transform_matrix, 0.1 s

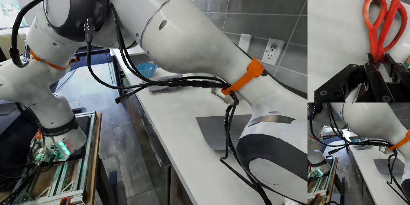R 528 -501 19, 0 0 -100, -40 91 0, 24. Camera 275 -537 475, 16 82 -55, 97 -22 -4
matrix: -0.915 -0.404 -0.001 0.528 -0.404 0.915 0.000 -0.501 0.001 0.000 -1.000 0.019; gripper: 0.024

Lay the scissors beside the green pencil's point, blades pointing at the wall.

matrix: -0.915 -0.404 -0.003 0.527 -0.404 0.915 0.000 -0.501 0.003 0.001 -1.000 0.019; gripper: 0.000
